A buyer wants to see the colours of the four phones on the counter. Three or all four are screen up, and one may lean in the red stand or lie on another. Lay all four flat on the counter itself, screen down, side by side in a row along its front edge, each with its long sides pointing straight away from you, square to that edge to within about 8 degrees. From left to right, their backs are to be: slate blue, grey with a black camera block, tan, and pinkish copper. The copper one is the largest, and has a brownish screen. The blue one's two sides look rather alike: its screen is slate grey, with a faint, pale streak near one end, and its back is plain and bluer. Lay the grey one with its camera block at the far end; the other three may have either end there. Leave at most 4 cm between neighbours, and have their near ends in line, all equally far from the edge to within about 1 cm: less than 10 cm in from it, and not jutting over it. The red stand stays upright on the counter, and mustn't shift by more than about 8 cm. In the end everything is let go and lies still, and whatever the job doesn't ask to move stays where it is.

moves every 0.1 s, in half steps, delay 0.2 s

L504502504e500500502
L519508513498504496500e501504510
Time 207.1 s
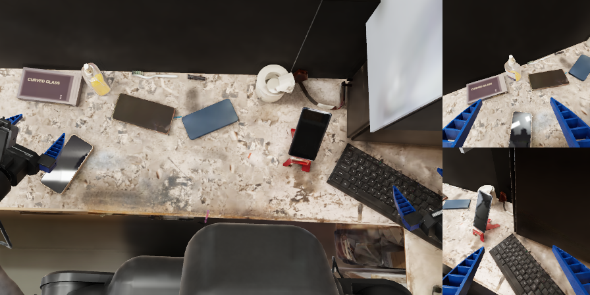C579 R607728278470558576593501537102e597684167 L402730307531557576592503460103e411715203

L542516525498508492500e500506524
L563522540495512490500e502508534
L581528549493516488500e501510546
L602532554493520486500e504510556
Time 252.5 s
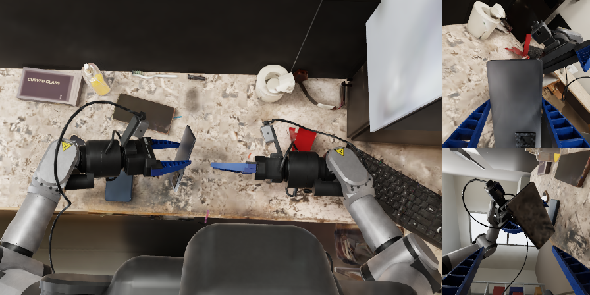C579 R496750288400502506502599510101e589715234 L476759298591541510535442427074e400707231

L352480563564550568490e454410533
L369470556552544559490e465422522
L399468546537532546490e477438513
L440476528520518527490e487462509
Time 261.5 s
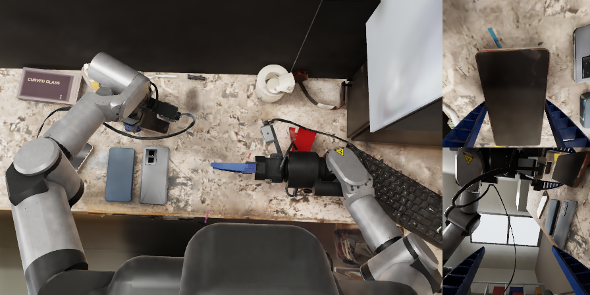C579 R496750288400502506502599510102e589715234 L447787330500600500473500404079e424691275

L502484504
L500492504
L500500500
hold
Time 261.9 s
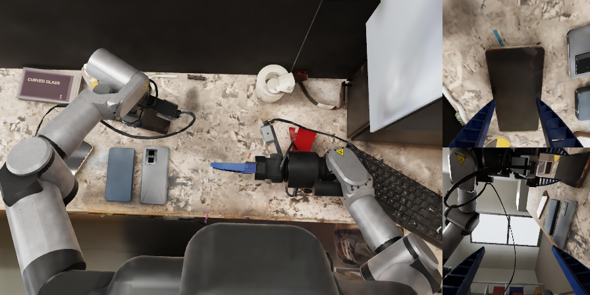C579 R496750288400502506502599510102e589715234 L447783331500600500473500404061e422689275

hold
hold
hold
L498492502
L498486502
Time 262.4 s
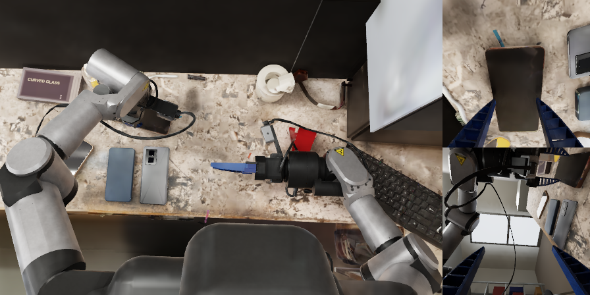C579 R496750288400502506502599510102e589715234 L447783331500600500473500404061e421689275

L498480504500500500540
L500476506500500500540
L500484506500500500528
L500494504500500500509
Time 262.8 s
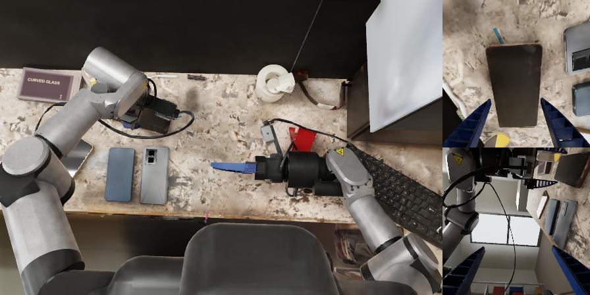C579 R496750288400502506502599510102e589715234 L447781331500600500473500404084e420688275

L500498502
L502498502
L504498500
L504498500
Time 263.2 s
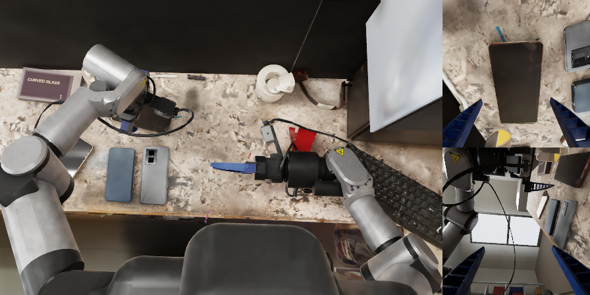C579 R496750288400502506502599510102e589715234 L446779331499600500473500404102e420687276

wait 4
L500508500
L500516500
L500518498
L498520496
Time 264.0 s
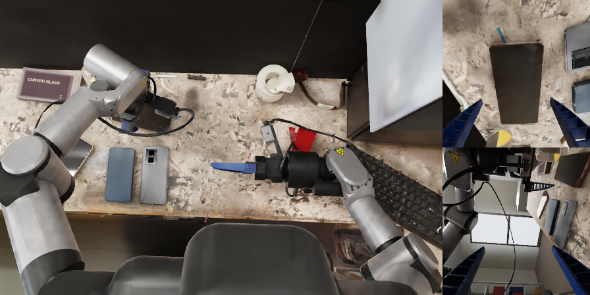C579 R496750288400502506502599510102e589715234 L447780331500600500473500404102e421687276

L496518496
L496516496
L496516496
L498516496
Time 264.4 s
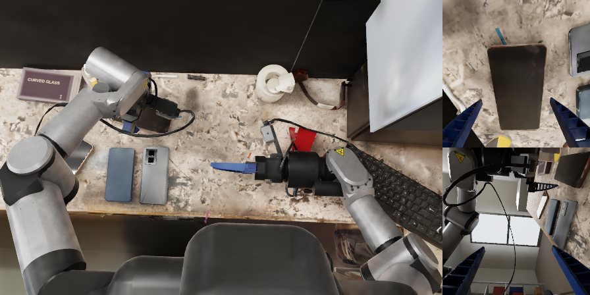C579 R496750288400502506502599510102e589715234 L447783331500600500473500404102e422689276

L498514496
L498512498e500496502
L496512498e500496502
L494510500
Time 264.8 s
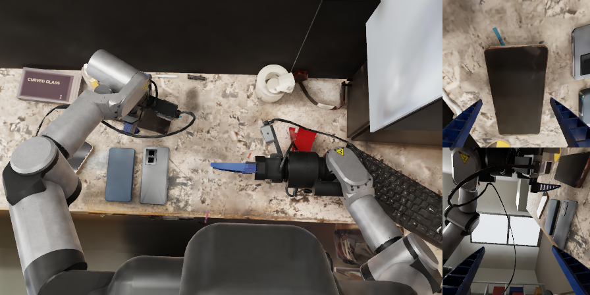C579 R496750288400502506502599510102e589715234 L447786331500600500473500404102e423690276

L496510500
L500510498
L498512496
L498514496
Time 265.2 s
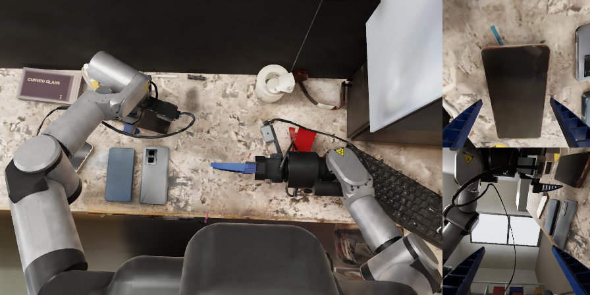C579 R496750288400502506502599510102e589715234 L447787331500600500473500404102e424690276

L496514496
L498510498
L496506498
L498504498
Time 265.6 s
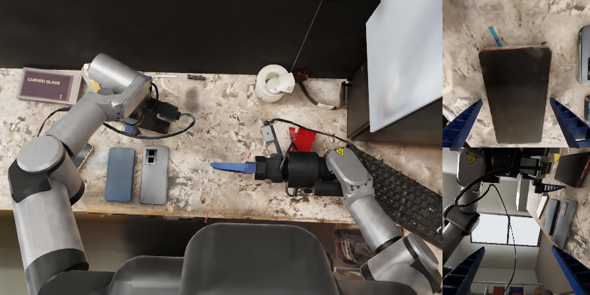C579 R496750288400502506502599510102e589715234 L447789331500600500473500404102e425691276

L498504498
L498504498
L498502498
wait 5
L500500500500500500460
L500500500500500500460
L500500500500500500472
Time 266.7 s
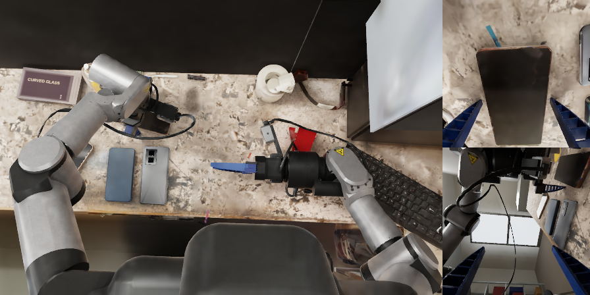C579 R496750288400502506502599510102e589715234 L447790331500600500473500404095e425691276

L500500500500500500481
L500500500500500500480
L500500500500500500480
hold
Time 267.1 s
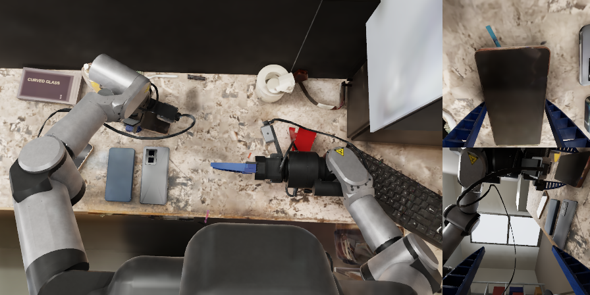C579 R496750288400502506502599510102e589715234 L447790331500600500473500404080e425691276

hold
L500496500
L500490500
L498480500
L498472502
L500478504
L502476506
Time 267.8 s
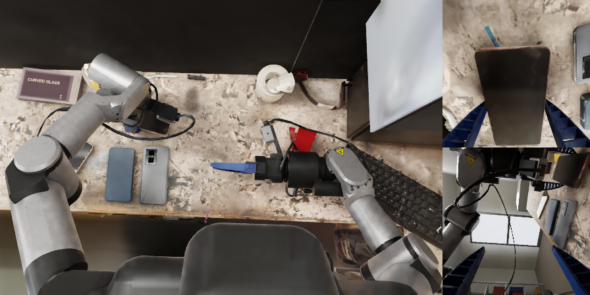C579 R496750288400502506502599510102e589715234 L446788330499600499473499404080e424690276

L502472504
L502472508
L502484506
L502492504
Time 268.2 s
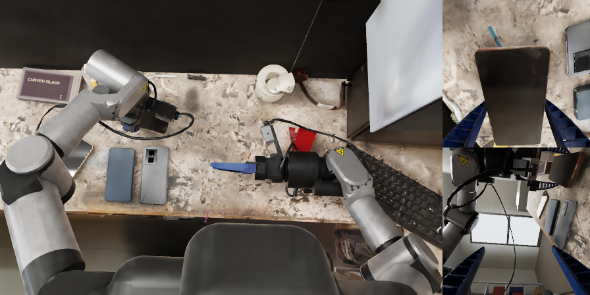C579 R496750288400502506502599510102e589715234 L446783330499600499473499404080e421688276

L502496504
L502496504
L502496504
L502496504
L502496504
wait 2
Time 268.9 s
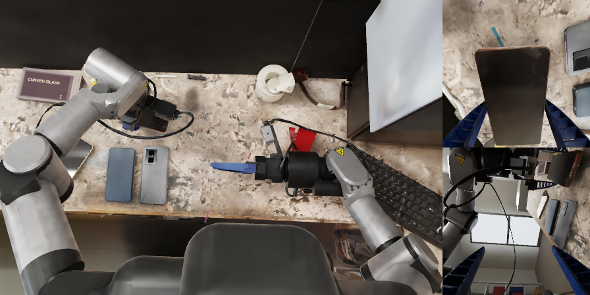C579 R496750288400502506502599510102e589715234 L446782330499600500473500404080e421687276

hold
hold
R500500500500500500463
R500500500500500500463
R500500500500500500477
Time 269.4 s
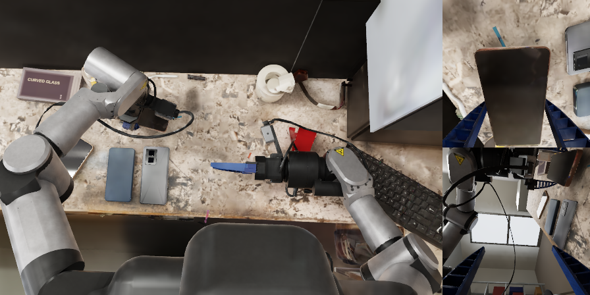C579 R496750288400502506502599510095e589715234 L446782331499600500473500404080e421687276

R500500500500500500495
hold
hold
R507504510498506496500e505500490
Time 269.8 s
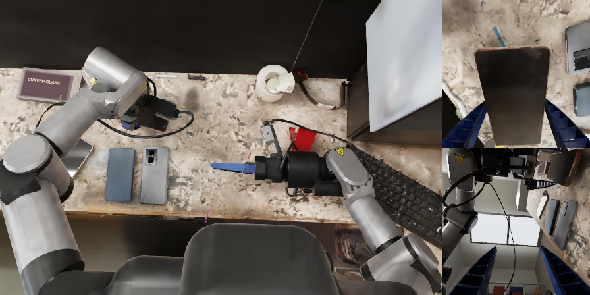C579 R496750288400502506502599510066e589715233 L446782331499600500473500404080e421687276

R530514534497522488500e514502465
R568524566499542480500e526500434
R608526585498558476500e531496412
R634518584500562474500e528490406
R635506568503554478500e523486418
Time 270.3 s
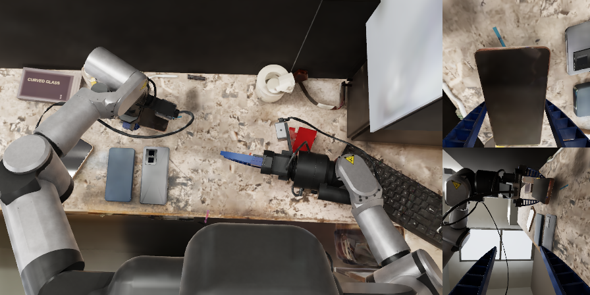C579 R505754298405513527515599507066e592715225 L446782331499600500473500404080e421687276

R597496542503536486500e515488447
R543498515502514494500e507494478
R510498501
hold
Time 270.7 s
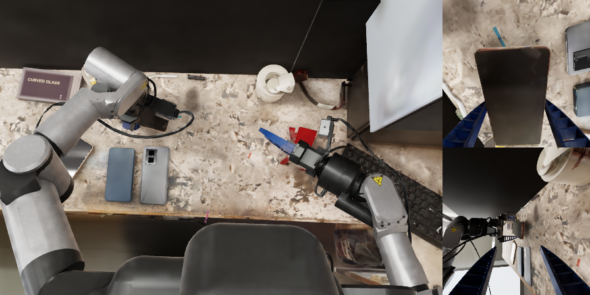C579 R527755310420524556529596500066e596713211 L446782331499600500473500404080e421687276

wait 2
L601476508505510488490e521492513
L810414495512536461490e579470543
L764426489510534467490e568474536
L778402430508542467490e582462535
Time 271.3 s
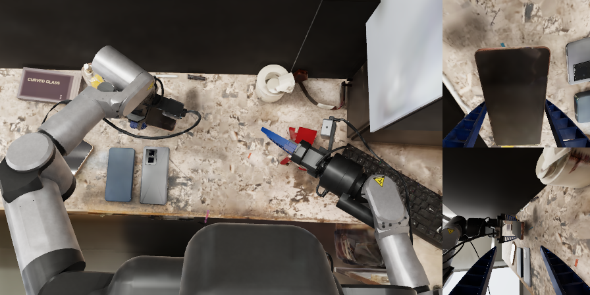C579 R528755310421524556529596500066e596713211 L463778331507600502469504405080e424686278

L730416399502536476490e578460527
L666436425501530480490e557474518
L513494489
L488506505
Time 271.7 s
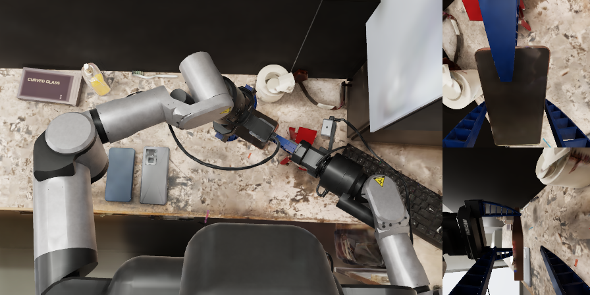C579 R528755310421524556529596500066e596713211 L518759317531595501447518417080e440679285

L496502502
L496502502
L498502500
hold
R500500500500500500460
R500500500500500500460
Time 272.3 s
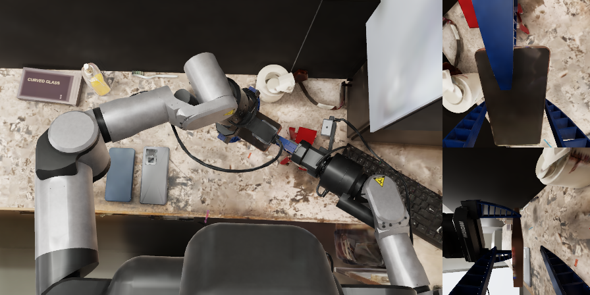C579 R528755310421524556529596500066e596713211 L518759317530595500446517418080e441678285

R500500500500500500460
R500500500500500500469
R500500500500500500482
R500500500500500500488
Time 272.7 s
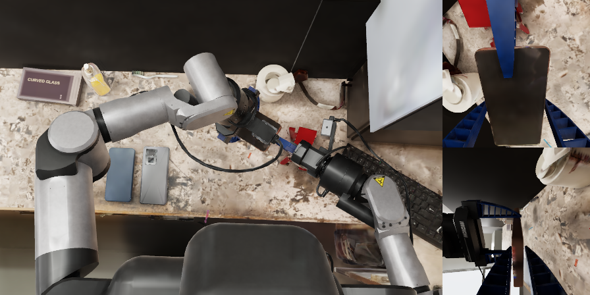C579 R528755310421524556529596500016e596713211 L518759317530595500446517417080e441678285

R500500502500500500488
R500500502500500500488
L498500500500500500523
L498500500500500500523
R500500500536490474490 L498498500500500500517
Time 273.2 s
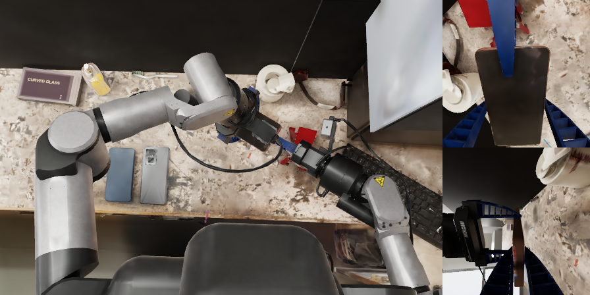C579 R528755310421524556529596500014e596713211 L518759317530595500446517417083e441678285

R498498500571478449490 L498494500
R496494500579476447490 L496490500
R498494502581476445490 L496490500
R498496500581476445490 L498490500
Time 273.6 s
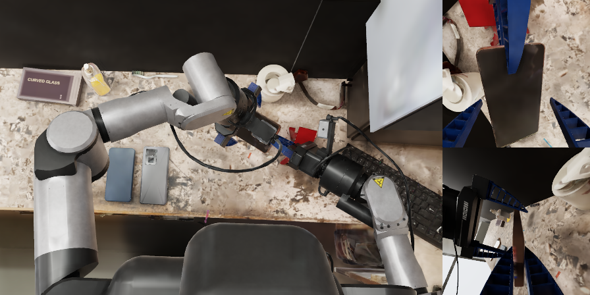C579 R528756310421525556550579536014e594714210 L517759317530595501446517418101e441678285

R498494500581476447490 L500492500
R498496502579476447490 L500494500
R498496502579478445490 L500496500
R498494502581478445490
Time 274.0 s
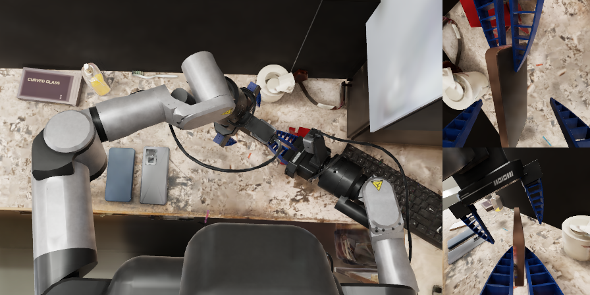C579 R528756310421525556560516578014e590716207 L517757317530595501446517417101e440677285

R498496500579476445490 L500498502
R498496500579476445490 L502502502
R498496500581476447490 L502506502
R498496500569480454490 L504508498
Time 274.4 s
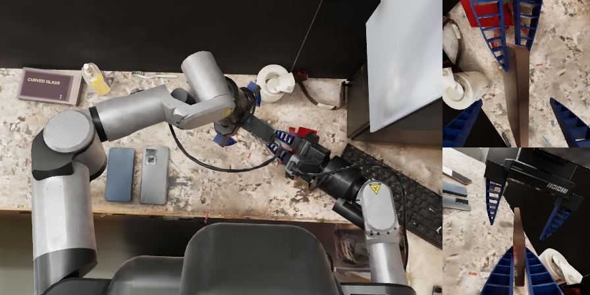C579 R528756310421525556535443574014e586718205 L517757317530595501446517417101e440677285

R500498502558484460490 L504508498
R500498500552484465490 L504510498
R500498500548486467490 L502510498
R500498502548486467490 L502512496
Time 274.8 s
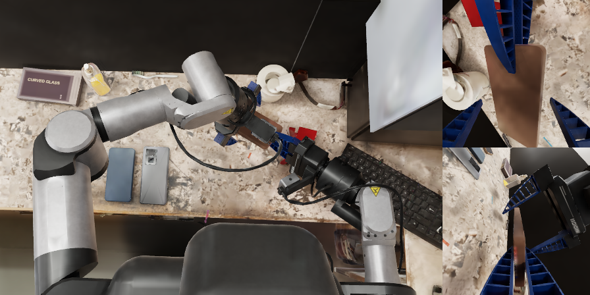C579 R528755309421524556498407537014e583719204 L517758317530595501447517417101e441678285

R498498500548486467490 L502512498
R498500502533490478490 L502510498
R498498502512498493490e510496501 L502506498
Re512496499 L502504496
